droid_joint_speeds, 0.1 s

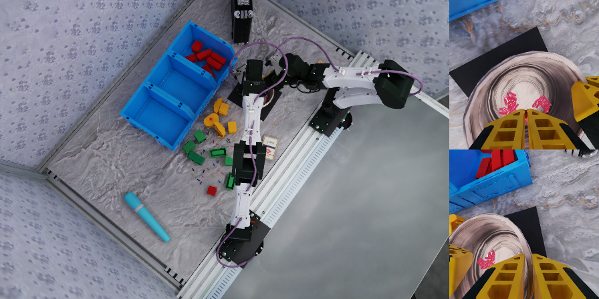R joints 12 60 19 -5 -2 24, 273 -239 65, 67 18 -72, -7 -95 -30, 6. L joints -59 135 118 -52 2 -37, 284 -161 74, 15 -34 -93, -38 -89 26, 2. Camera 87 285 1290, 11 -16 -98, -79 -61 1

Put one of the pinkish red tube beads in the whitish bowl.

[0.00, 0.00, 0.00, 0.00, 0.00, 0.00, 0.98, 0.00, 0.01, -0.02, 0.04, -0.04, 0.01, 1.00]
